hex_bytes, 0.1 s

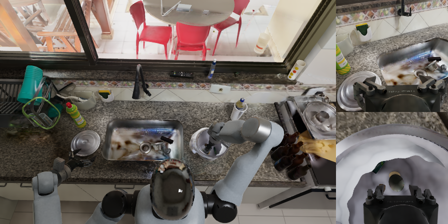R 283 1263 555, -7 100 6, -63 1 -78, 60. L -437 1105 463, 30 58 76, 92 3 -39, 102. Camera 1479, 1 83 56, 100 -2 0

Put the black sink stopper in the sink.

7E980B865800800800696800800800800800800000
